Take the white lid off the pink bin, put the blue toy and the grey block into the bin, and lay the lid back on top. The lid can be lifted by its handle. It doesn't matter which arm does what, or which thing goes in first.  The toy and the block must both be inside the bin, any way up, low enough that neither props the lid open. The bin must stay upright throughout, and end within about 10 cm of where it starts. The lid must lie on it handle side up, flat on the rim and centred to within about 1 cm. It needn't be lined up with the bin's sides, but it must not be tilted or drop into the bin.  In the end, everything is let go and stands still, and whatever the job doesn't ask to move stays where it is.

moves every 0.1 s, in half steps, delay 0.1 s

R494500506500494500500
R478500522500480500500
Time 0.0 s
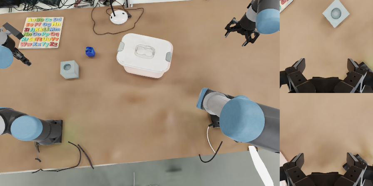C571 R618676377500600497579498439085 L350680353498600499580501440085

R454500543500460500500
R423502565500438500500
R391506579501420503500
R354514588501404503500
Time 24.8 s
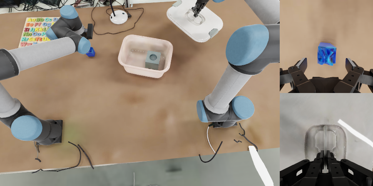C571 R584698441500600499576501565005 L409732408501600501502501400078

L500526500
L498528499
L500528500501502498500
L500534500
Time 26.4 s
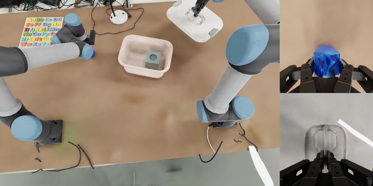C571 R584698441500600499576501565005 L408744407501600500499500400042

L501496503500500500460
L501496503500500500460
L499486502
L500474500
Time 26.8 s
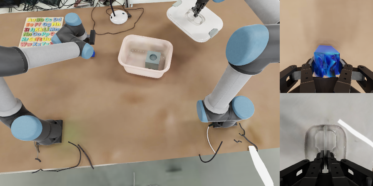C571 R584698441500600499576501565005 L408743407500600500499500400042

L500464500
L501462503
L503462505
L503460505
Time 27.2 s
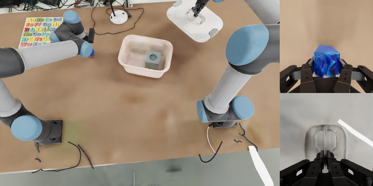C571 R584698441500600499576501565005 L408738407500600499499499400042

L503460503
L501460503
L501468503
L503480505
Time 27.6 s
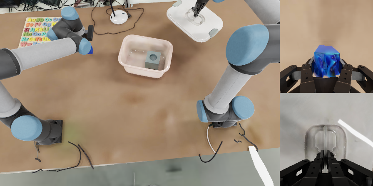C571 R584698441500600499576501565005 L408733407500600499499499400042

L503490505
L503492505
L501494503
L501494503
L501496503
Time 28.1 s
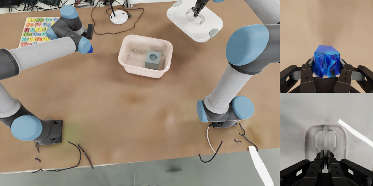C571 R584698441500600499576501565005 L408731407500600499499499400042

hold
L534482501501504498490
L620438494500518500490
L729378472500534500490
L683400471502528501490
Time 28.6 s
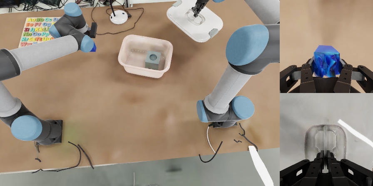C571 R584698441500600499576501565005 L421724407501600500493500400042

L709380438500532500490
L722362400500534500490
L698376413500530500490
L648402406500526500490
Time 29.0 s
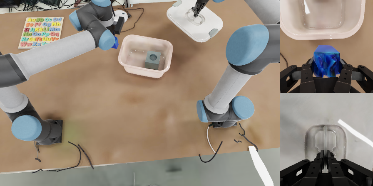C571 R584698441500600499576501565005 L461700395501600500472500404041

L595432431500518500490
L581444441500514500490
L521490482
L503504499
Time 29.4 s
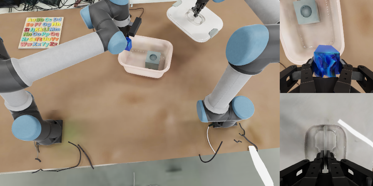C571 R584698441500600499576501565005 L477688383501600500462500407041

L503504499
L501504498
L501506498
L500506500
L500504500
hold
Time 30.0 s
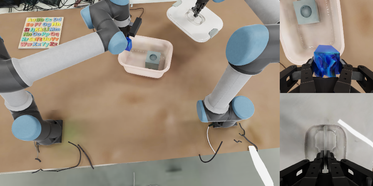C571 R584698441500600499576501565005 L478688383501600500463500407041

hold
L510530508
L535604529
L555692548
L557752555
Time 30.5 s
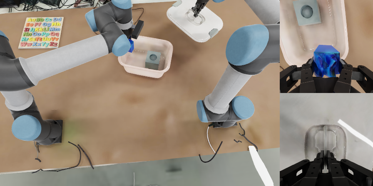C571 R584698441500600499576501565005 L482699386501600500463500407041

L542750546
L520684528
L504590512
L497524503
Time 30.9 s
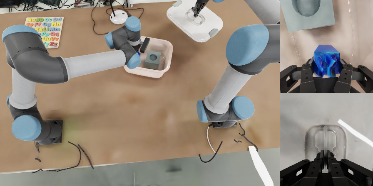C571 R584698441500600499576501565005 L489737393501600500463500407041

L496502501
L496502501
L496502501
L496502501
L497510501
L499518502
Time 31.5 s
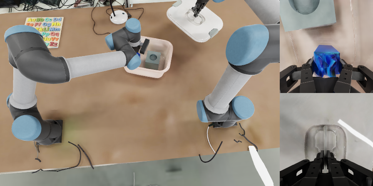C571 R584698441500600499576501565005 L489739393500600500463500407041

L499518502
L498514499
L498506499500502500523
L498506499500502500523
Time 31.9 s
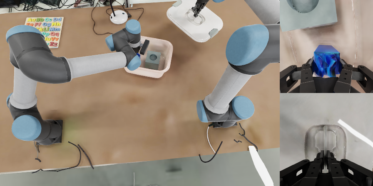C571 R584698441500600499576501565005 L489741393501600500462500407041

L500502500500502500523
L500502500500500500518
L500490500500500500506
L500478500
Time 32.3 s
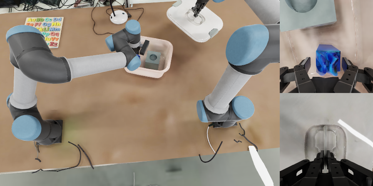C571 R584698441500600499576501565005 L489741393501600500462500408064

L500466500
L503460503
L505458504
L505456504
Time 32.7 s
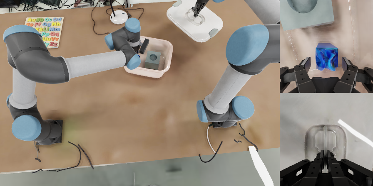C571 R584698441500600499576501565005 L488737393500600499462499408064

L503454503
L505454504
L505464504
L502464501501500498514
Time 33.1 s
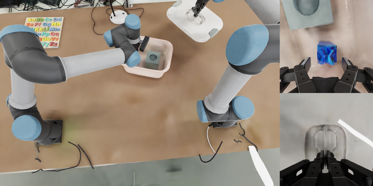C571 R584698441500600499576501565005 L488732393500600499462499408064

L499462497501500498514
L497454495501500498514
L497456495
L497456495
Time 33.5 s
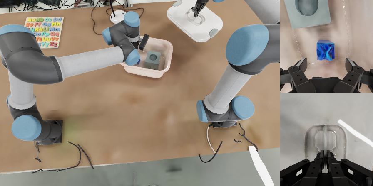C571 R584698441500600499576501565005 L487727392500600499462499408078

L498456493
L496456492
L496456492
L498466493
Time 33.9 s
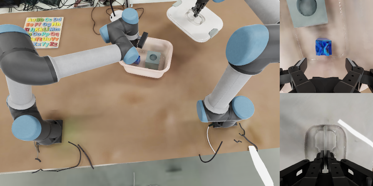C571 R584698441500600499576501565005 L486722391500600499462499408078

L501478496
L505486497
L504490499
L504490499
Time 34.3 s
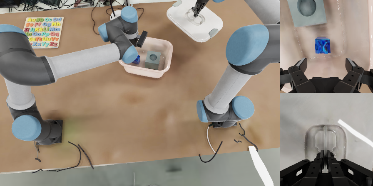C571 R584698441500600499576501565005 L485719391500600499462499408078

L504490499
L504490499
L503492499
L503494499
L503496499
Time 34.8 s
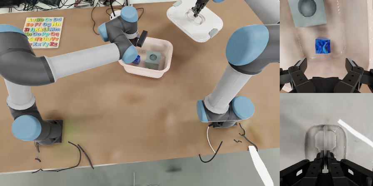C571 R584698441500600499576501565005 L485718390500600500462500408078

hold
L472480520500492500500
L396430564500470500500
L301372608500444500500
